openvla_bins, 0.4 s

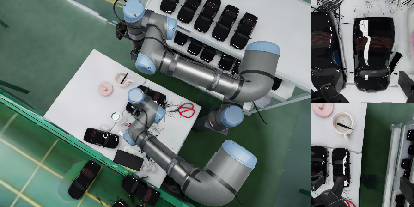R -74 -265 923, 0 19 98, 39 -90 17, 87. L -91 22 1108, 0 19 98, -49 86 -17, 87. Camera 1212, 0 -19 -98

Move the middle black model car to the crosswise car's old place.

128 128 128 128 128 128 254 128 132 142 128 128 128 255
